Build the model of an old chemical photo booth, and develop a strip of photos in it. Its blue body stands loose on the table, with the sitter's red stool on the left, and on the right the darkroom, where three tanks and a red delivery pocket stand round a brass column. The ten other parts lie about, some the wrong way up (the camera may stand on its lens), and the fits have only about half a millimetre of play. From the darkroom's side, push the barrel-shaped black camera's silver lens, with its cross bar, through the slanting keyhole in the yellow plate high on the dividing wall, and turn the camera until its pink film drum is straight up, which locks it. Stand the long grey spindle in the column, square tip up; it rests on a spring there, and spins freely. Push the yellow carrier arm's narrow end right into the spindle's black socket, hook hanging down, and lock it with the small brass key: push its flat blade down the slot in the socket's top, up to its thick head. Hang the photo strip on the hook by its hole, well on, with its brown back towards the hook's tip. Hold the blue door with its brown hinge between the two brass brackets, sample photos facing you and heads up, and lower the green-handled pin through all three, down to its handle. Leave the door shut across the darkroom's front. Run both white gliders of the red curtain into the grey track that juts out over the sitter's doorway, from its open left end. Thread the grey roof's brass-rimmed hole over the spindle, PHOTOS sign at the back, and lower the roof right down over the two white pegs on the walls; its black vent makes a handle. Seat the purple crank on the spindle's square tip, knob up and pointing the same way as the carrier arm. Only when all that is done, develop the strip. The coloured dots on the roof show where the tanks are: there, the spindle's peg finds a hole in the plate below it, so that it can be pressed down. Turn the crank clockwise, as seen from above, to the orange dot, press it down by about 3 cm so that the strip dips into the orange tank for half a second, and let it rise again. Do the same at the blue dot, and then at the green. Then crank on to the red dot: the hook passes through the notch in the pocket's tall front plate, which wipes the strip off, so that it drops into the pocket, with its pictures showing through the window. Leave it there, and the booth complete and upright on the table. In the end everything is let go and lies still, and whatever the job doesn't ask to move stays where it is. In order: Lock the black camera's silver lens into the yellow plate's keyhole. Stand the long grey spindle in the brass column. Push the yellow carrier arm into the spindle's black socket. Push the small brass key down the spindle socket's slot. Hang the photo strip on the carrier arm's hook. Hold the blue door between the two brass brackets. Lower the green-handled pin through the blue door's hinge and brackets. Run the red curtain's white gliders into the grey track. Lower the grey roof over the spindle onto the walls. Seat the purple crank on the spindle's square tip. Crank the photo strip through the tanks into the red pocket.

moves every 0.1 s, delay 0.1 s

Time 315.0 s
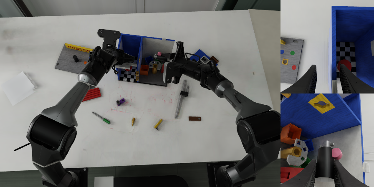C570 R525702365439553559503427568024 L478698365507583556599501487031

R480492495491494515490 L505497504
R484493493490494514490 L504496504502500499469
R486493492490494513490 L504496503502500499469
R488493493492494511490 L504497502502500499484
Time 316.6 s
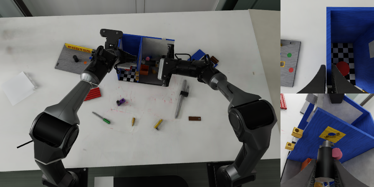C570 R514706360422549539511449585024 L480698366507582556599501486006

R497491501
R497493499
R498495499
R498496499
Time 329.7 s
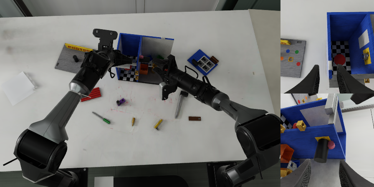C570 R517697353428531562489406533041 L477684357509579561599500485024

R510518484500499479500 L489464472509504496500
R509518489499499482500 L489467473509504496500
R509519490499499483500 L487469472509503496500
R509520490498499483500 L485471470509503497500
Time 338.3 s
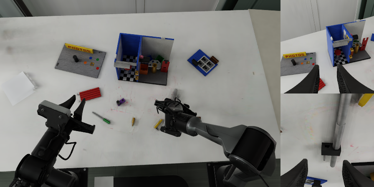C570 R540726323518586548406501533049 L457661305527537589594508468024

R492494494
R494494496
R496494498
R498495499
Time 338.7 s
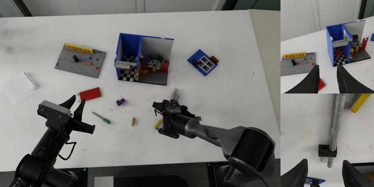C570 R538726321518585549405501533049 L457661305527537589594508468024

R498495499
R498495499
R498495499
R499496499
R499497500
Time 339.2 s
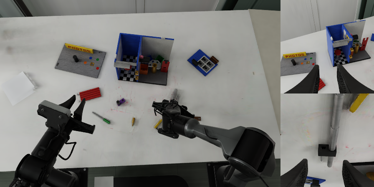C570 R538725321518585549406501533049 L457661305527537589594508468024

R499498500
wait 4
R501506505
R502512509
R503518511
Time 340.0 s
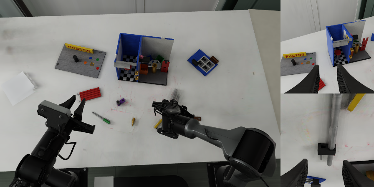C570 R538725321518585549406500534049 L457661305527537589594508468024

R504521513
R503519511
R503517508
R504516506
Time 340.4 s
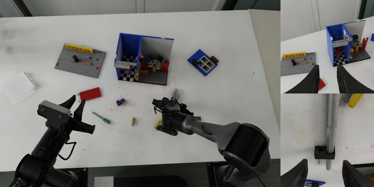C570 R538729325518585549406499535049 L457661305527537589594508468024

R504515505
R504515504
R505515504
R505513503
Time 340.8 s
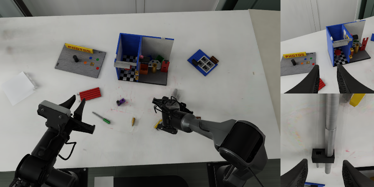C570 R538732327517585550406499535049 L457661305527537589594508468024

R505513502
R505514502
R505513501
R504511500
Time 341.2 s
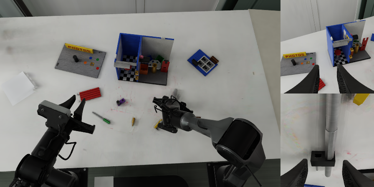C570 R539734328517585550406499535049 L457661305527537589594508468024

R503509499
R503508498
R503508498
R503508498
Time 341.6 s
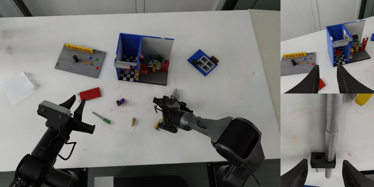C570 R539734328517585550406499535049 L457661305527537589594508468024

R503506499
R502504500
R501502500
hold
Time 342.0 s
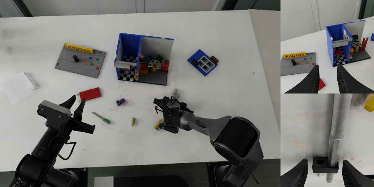C570 R540736328517585549406500534049 L457661305527537589594508468024

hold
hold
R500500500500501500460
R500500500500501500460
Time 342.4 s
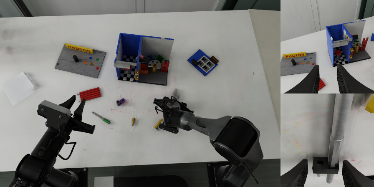C570 R540736328517585549406500534042 L457661305527537589594508468024

R500500500500500500466
R500500500500500500466
R500500500500500500466
R501493499
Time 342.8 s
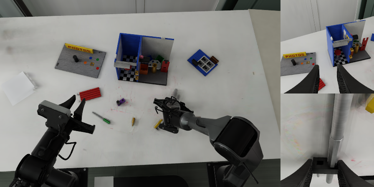C570 R540736328517585549406500534035 L457661305527537589594508468024

R502486498499501499490
R503479497
R503473498
R501475497499506504490
R500479496498511508490
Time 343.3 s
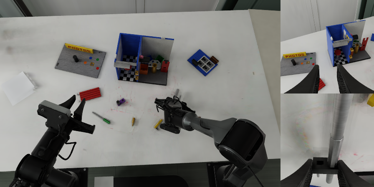C570 R541732326519586547406502535035 L457661305527537589594508468024

R501484494496516511490
R503487492495518513490
R503488491494519513490
R501489491494519514490
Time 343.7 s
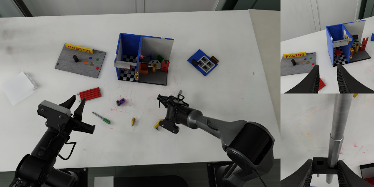C570 R542729324517590539413495550035 L457661305527537589594508468024

R498488491494519514490
R496487491494518515490
R494486492495518516490
R492485492495518516490
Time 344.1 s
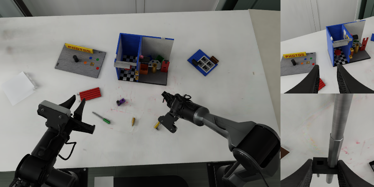C570 R543727320511595529427488567035 L457661305527537589594508468024

R490484493495518516490
R489483493494517517490
R487481494494517518490
R485480494494517518490
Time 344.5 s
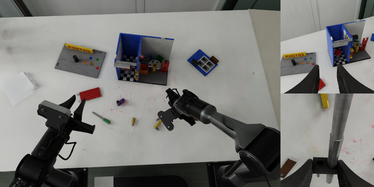C570 R542725318501598520444484581035 L457661305527537589594508468024

R484478495495516518490
R483477496495516519490
R482475498496515519490
R481473499496515520490
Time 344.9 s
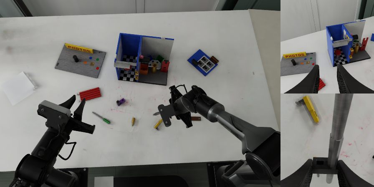C570 R538721315487598514464482592035 L457661305527537589594508468024

R480471500496515520490 L509504500496504500500
R480469501496514520490 L518507501492507499500
R480467502497514521490 L529511502488511500500
R480465503497513521490 L535515503485514501500
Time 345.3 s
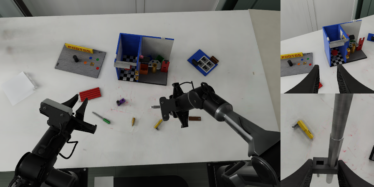C570 R533714314471595511484484597035 L460661306531539586593506464024

R480462504498513522490 L540517503484516502505
R480460505498513522490 L543517502484518503505
R480457507498512522490 L545516501485519502500
R481456507499512523490 L546516500486520501500
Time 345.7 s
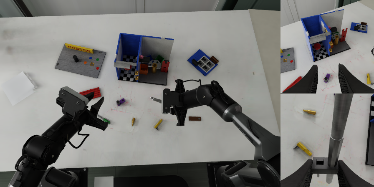C570 R528706315454588512503488599035 L472664308544552573586500449028

R479455506498510524490 L547514498486520499500
R478457504498508523490 L545513497487520499500
R482466502499505517490 L534510495490515499500
R479476497499501514490 L528509495493513499500
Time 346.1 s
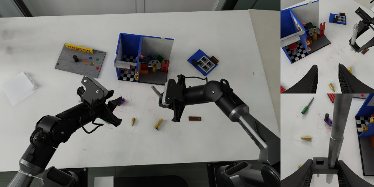C570 R522696317437576515518495598035 L485668310557560556574491433028

R478485493498498512490 L524508495494511499500
R477489491497497511490 L522507496495510499500
R479493490496497509490 L520507496495509499500
R481496490496497507490 L517506495495508500500
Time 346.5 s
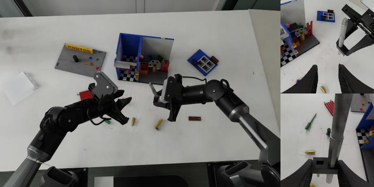C570 R517692316429569513519500598035 L492669311564561547567487427028

R487496492497497505490 L512505495496506500500
R489497492498497504490 L510506495496505500500
R489497492498497504490 L510506496496505500500
R488498492498497504490 L512507496496506501500
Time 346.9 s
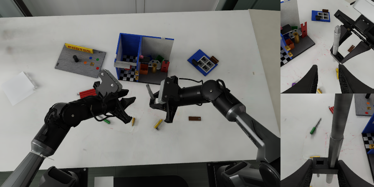C570 R514693314427567510517504598035 L495670311566562543564485424028

R488498492497497504490 L512507496496506501500
R488498492497497504490 L512507496496506501500
R491497493498498504490 L509506495497505500500
R493496494499498503490 L507505495497504500500
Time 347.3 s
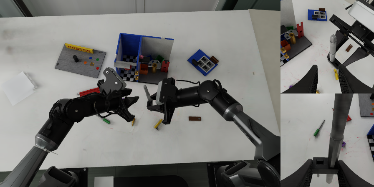C570 R512694313425566507516507598035 L498671312567562540561484422028

R495495495500498503490 L505504494497503500500
R495495496 L504505494497502501500
R495495496 L503505494497502501500
R496495497 L503505495498502500500
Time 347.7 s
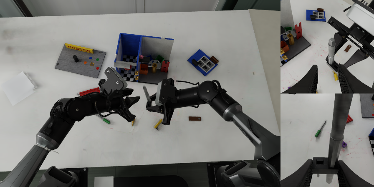C570 R511694312425566506515508599035 L499671312568562539560483422028

R497496497 L502504496
R498497498 L501503497
R499498499 L501503498
L500503498
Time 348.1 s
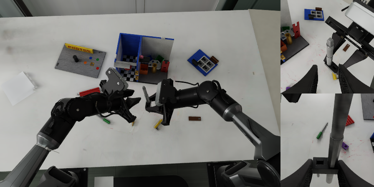C570 R510693311424564505514508599035 L499671311568563538559483421028

L500502499
L500502499
hold
hold
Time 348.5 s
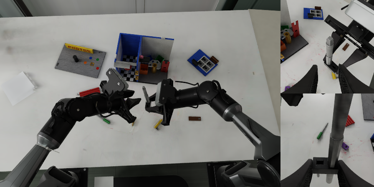C570 R510693311424564505514508599035 L499672311568563537559482421028

hold
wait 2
L505504503
L511509506
L513512508499499500500
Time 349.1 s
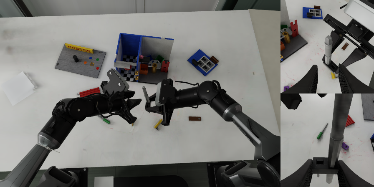C570 R510693311424564505514508599035 L500673310569563536558482421028

L513511508
L510509507
L508506506
L507505507
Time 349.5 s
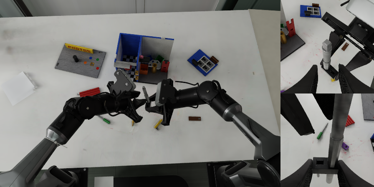C570 R510693311424564505514508599035 L504677312568564535558481421028

L507505507
L507505507
L506504507
L505503506
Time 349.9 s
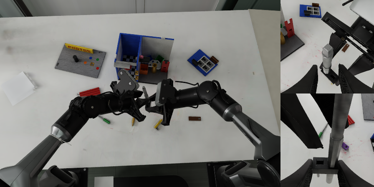C570 R510693311424564505514508599035 L506679313568564535558480421028

L505503505
L505504505
L504503505
L502502504
